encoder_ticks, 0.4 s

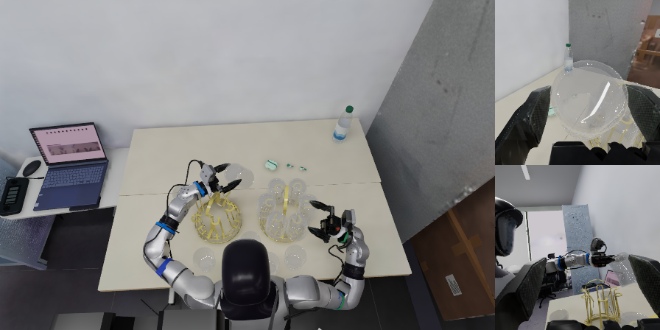R joints -2 -49 -40 -12 89 32 71, 202 -198 325, 23 82 53, 97 -22 -9, 82. L joints -83 67 -61 8 -93 10 -31, 386 36 302, 47 -88 -2, -88 -47 4, 71. Camera -129 -6 1128, 55 -1 -83, -6 -100 -3
2022,1486,1596,1907,3063,2412,2859,82,1100,2810,1352,2142,994,2164,1700,71

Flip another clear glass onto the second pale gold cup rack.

2027,1469,1572,1900,3081,2422,2836,82,952,2769,1281,2396,1103,2327,1561,55
